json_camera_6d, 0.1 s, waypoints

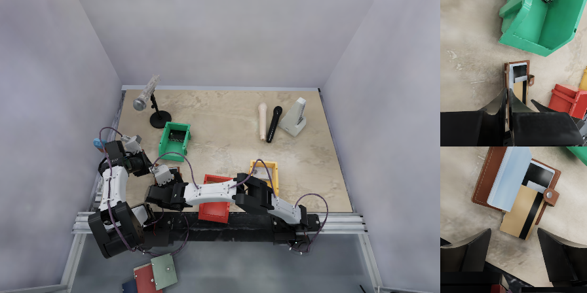R -216 195 950, -35 -17 92, 86 -45 24, 79. L -291 95 955, 34 -9 94, 88 -33 -35, 2. Camera 962, 1 -48 -87
{"right": {"position": [-0.216, 0.195, 0.950], "rotation": [-0.377, -0.874, -0.306, 0.859, -0.454, 0.238], "gripper": 0.079}, "left": {"position": [-0.291, 0.095, 0.955], "rotation": [-0.337, -0.941, 0.030, 0.879, -0.325, -0.348], "gripper": 0.002}}

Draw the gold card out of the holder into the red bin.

{"right": {"position": [-0.216, 0.198, 0.960], "rotation": [-0.370, -0.878, -0.303, 0.863, -0.445, 0.237], "gripper": 0.080}, "left": {"position": [-0.288, 0.099, 0.955], "rotation": [-0.333, -0.942, 0.049, 0.878, -0.329, -0.349], "gripper": 0.000}}
